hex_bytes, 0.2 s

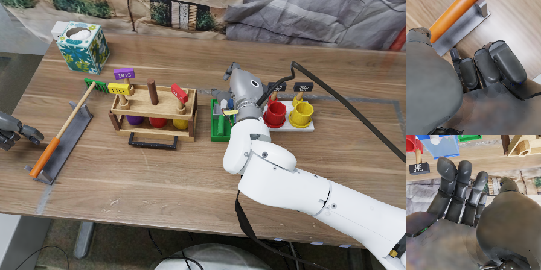R 45 573 518, -64 39 66, 64 -20 74, 34, tips -71 141 236, -73 186 233, -92 134 186, -105 129 162, -108 128 139. L -454 706 438, 70 62 -35, -60 78 17, 40, tips -74 136 220, -73 188 220, -36 153 135, -15 153 131, 1 157 123. Camera 786, 0 84 54, 100 0 0

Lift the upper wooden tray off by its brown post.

9576AE9BB9A76276AA9358057F18058058128078008008008008008008008008008008008008008008008E3800800800800800800800800800800800800800800800
